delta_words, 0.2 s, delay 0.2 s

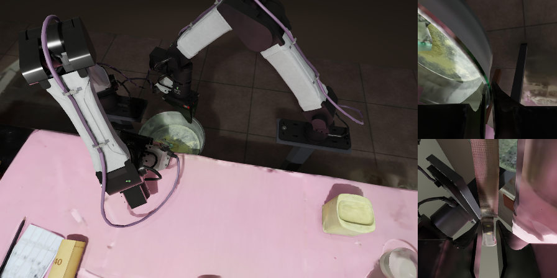R -246 608 354, -11 66 74, -30 69 -66, 17. L -68 699 474, -13 95 -27, 45 30 84, 6. Camera 637, 0 87 49, 100 0 0

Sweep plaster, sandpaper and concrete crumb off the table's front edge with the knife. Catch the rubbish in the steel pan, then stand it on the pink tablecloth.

R right 12 up 6 away 14 tipnear 4 cw 2 tipright 1 close 17 L right 0 tipaway 0 close 6
